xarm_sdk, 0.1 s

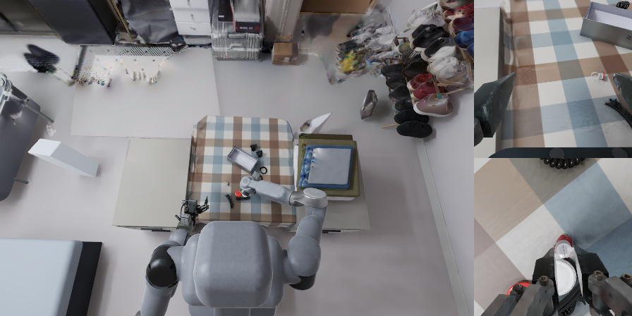R 394 -92 25, 12 -7 -99, -51 -86 0, 20. L 311 201 230, 82 -15 -55, -17 -99 1, 88. Camera 63 1 1528, 34 0 -94, 3 -100 1
right.set_servo_cartesian([394.0, -92.4, 24.8, -179.8, -7.8, -30.6])
right.set_gripper_position(190)
left.set_servo_cartesian([311.5, 200.7, 230.1, 178.7, -56.6, -8.6])
left.set_gripper_position(850)

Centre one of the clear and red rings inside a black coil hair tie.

right.set_servo_cartesian([393.4, -93.8, 33.5, -180.2, -7.9, -30.5])
right.set_gripper_position(76)
